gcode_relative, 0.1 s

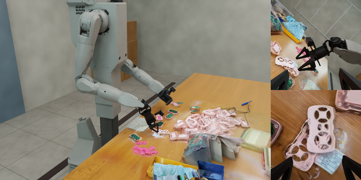R 453 -171 40, 41 23 -89, 49 -87 0, 75. L 454 78 170, 17 -97 15, -75 -3 66, 75. Base. Camera 833 -1637 885, -32 88 -34, 94 34 0

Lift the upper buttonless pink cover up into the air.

T1 G91 G1 X1.7 Y-0.2 Z0.0 A0.0 B0.0 C0.0 S74.8
T2 G91 G1 X-2.5 Y-0.8 Z-0.5 A-1.2 B1.0 C0.8 S75.1
